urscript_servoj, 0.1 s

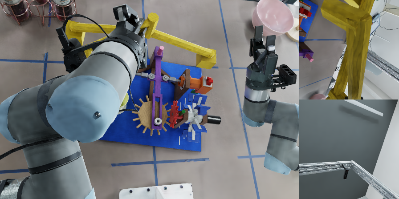R joints 25 -80 100 -106 -44 -151, 517 -257 386, 62 25 74, 78 -24 -58, 87. L joints -25 -116 -131 -108 -61 -169, 473 105 426, 79 -37 -49, 61 37 70, 16. Camera 152 199 850, 32 -22 -92, -8 -98 20
servoj([0.4427, -1.3907, 1.7465, -1.8528, -0.7761, -2.6274]) # right
rq_move(1) # right
servoj([-0.4279, -2.0208, -2.2833, -1.8882, -1.0661, -2.9463]) # left
rq_move(209) # left

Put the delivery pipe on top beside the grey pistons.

servoj([0.4172, -1.5998, 1.7684, -2.0277, -1.1035, -3.0244]) # right
rq_move(0) # right
servoj([-0.3435, -2.1589, -2.0478, -1.9805, -0.9799, -2.9593]) # left
rq_move(255) # left
